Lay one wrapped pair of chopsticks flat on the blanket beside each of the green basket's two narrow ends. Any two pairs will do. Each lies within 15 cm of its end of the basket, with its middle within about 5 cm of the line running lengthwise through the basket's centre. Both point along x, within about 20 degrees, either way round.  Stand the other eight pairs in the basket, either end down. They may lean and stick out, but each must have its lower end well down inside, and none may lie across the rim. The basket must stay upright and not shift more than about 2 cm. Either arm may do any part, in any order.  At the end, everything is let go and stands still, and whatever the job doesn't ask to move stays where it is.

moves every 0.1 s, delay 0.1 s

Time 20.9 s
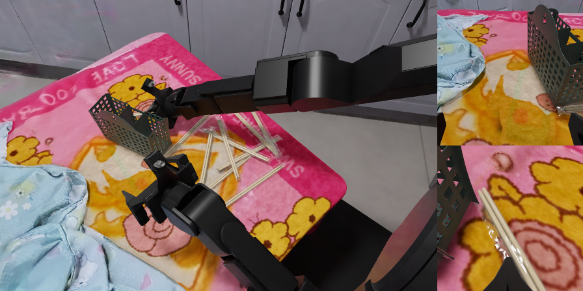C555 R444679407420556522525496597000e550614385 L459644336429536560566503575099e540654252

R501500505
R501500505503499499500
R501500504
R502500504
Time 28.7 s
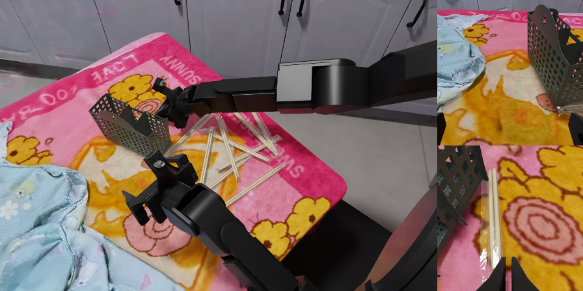C555 R452678405420558515518500598004e564624391 L459644336429536560566503575099e540654252

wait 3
R501495500
R503490501
R501487498498497500513
R499486496496493500513
R496491495496491500517
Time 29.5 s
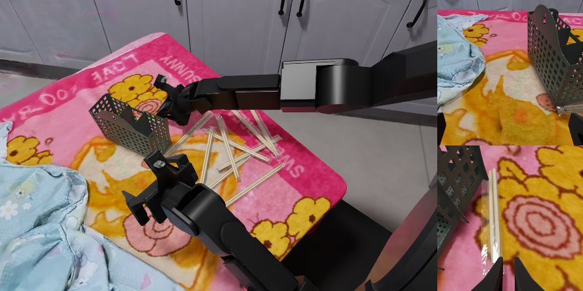C555 R454676404421560511516503599012e566625393 L459644336429536560566503575099e540654252

R494493499496492500511
R493493505499496499507
R494492509
R495493504
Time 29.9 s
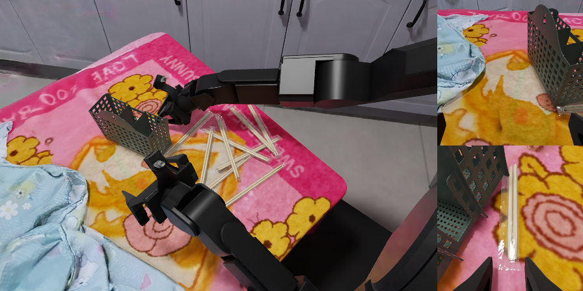C555 R454676402421561501507508599026e566623395 L459644336429536560566503575099e540654252

R495494502
R495494502
R495494502
R496494503
R497496502
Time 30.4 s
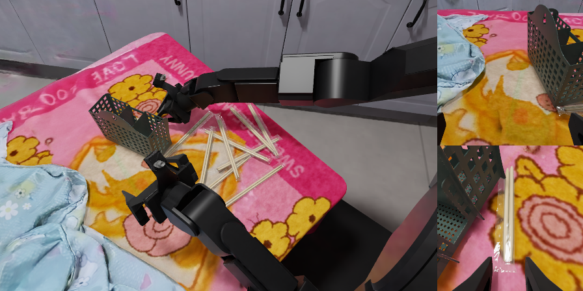C555 R453675403421561501507508599026e565622395 L459644336429536560566503575099e540654252

R499499501
hold
hold
hold
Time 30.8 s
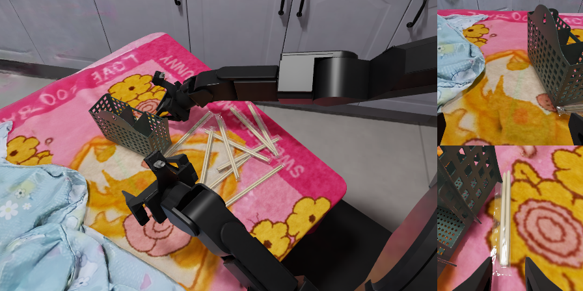C555 R453674404421561502508507599026e564621395 L459644336429536560566503575099e540654252

R495503499
R490507499
R488509498
R489510494
R495513496
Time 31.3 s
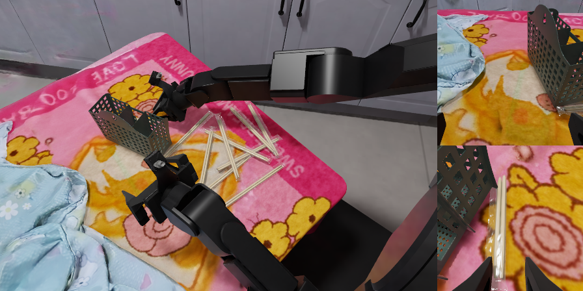C555 R450676405420560502508508599026e560618394 L459644336429536560566503575099e540654252

R500515499
R501512500
R501508499
R502507497501500499495
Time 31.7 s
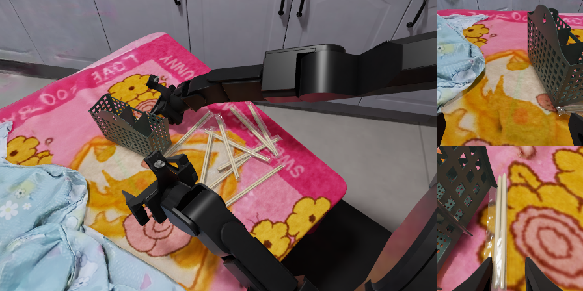C555 R448678405420560502509508599026e555614392 L459644336429536560566503575099e540654252

R503507497500499499495
R502506496500499499492
R503507496500499498492
R502506495500499498492
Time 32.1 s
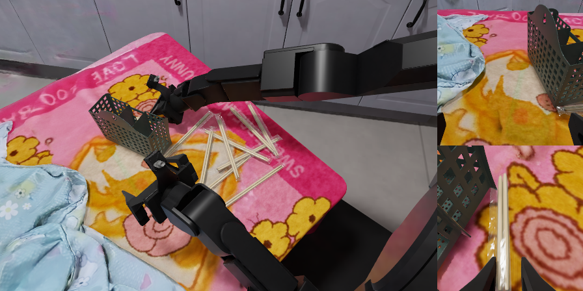C555 R448678405420559503509508599018e554614391 L459644336429536560566503575099e540654252

R502506495500499499493
R502505495500499499495
R501504495500499499495
R501503495500499499495
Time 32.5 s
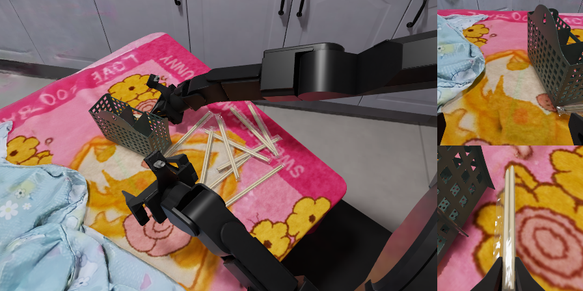C555 R448679406420560503509507599010e554614391 L459644336429536560566503575099e540654252

R501503495500500499495
R501503495500500500495
R501498496500499500506
R502494499
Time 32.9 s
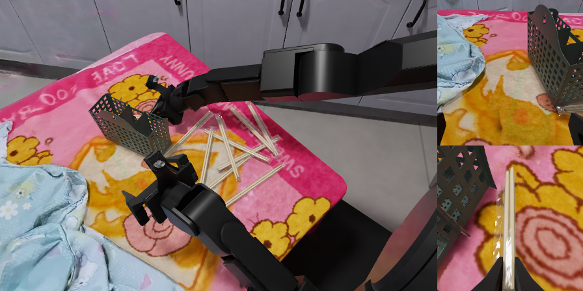C555 R448679405421561503509507599009e554614391 L459644336429536560566503575099e540654252

R501489505505497501500
R498483511510495502500
R497482521515493502500
R494481523517492502500
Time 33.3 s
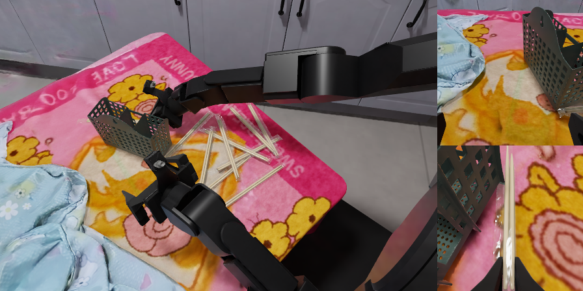C555 R448678401421562501500499600009e555615392 L459644336429536560566503575099e540654252

R491482522517492502500
R489482522517493503500
R493488520512496502500
R492491512511496502500
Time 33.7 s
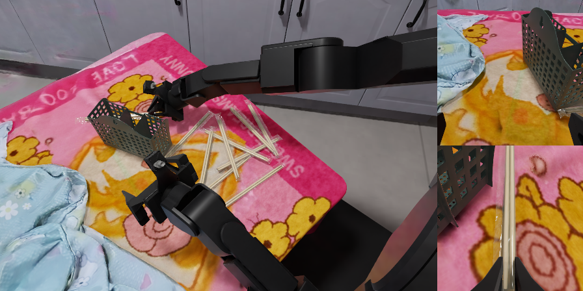C555 R447676406420560504489478597009e552610393 L459644336429536560566503575099e540654252

R489489510513494503500
R490487512510496503500
R493487515507499501500
R497489516504501501500
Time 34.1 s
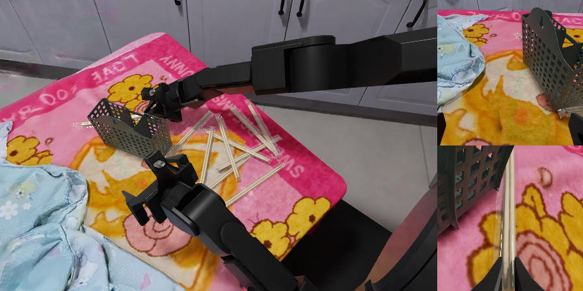C555 R445676406418557504481466592009e546605389 L459644336429536560566503575099e540654252

R498489515502502501500
R496487512502502502500
R495487509501501503500
R494487507500500503500e498494502
